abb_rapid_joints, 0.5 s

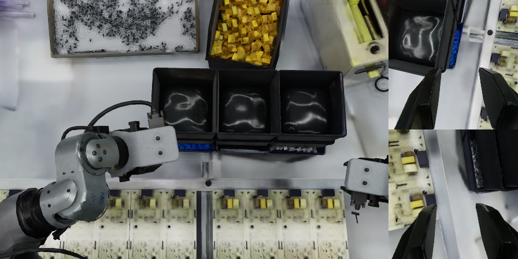R joints -53 -94 65 10 40 -16 56, 256 -254 150, 21 47 -86, 98 -17 15, 36. L joints -73 60 -33 -32 -13 80 -73, 279 84 227, 23 -45 -86, -97 -18 -17, 36. Camera 147 8 886, 25 2 -97, 3 -100 -1
T_ROB_R: MoveAbsJ [-52.8,-94.4,64.6,9.8,40.0,-15.7,56.1], vmax, fine, tool0;
T_ROB_R: g_MoveTo 35.7;
T_ROB_L: MoveAbsJ [-73.2,59.5,-32.9,-32.0,-12.6,80.0,-73.5], vmax, fine, tool0;
T_ROB_L: g_MoveTo 36.4;

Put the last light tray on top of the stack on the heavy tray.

T_ROB_R: g_MoveTo 36.6;
T_ROB_L: MoveAbsJ [-71.4,61.0,-30.9,-32.5,-13.4,79.2,-74.2], vmax, fine, tool0;
